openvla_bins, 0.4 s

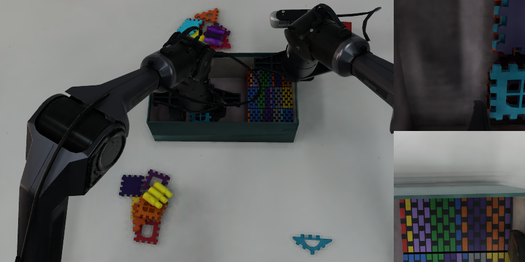R 195 -111 884, 9 17 98, 100 1 -10, 2. L 6 -30 906, 7 40 91, 100 1 -9, 57. Camera 856, -8 -40 -91

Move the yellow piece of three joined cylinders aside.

128 128 128 128 128 128 0 128 128 128 128 128 128 147
